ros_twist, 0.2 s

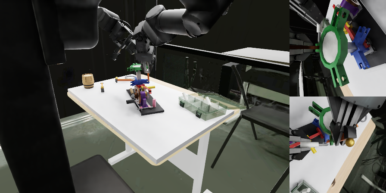R 292 -26 168, 39 30 -87, 61 -79 1, 14. L 346 38 197, 47 -59 -66, 78 62 0, 8. Camera -279 -695 402, 59 71 -40, 77 -64 0

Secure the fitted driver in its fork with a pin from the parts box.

right_twist: {linear: {x: 0.000, y: 0.000, z: 0.000}, angular: {x: 0.00, y: 0.00, z: 0.00}}
right_gripper: {position: 0.000}
left_twist: {linear: {x: 0.003, y: -0.006, z: -0.016}, angular: {x: -0.02, y: -0.01, z: 0.00}}
left_gripper: {position: 0.000}
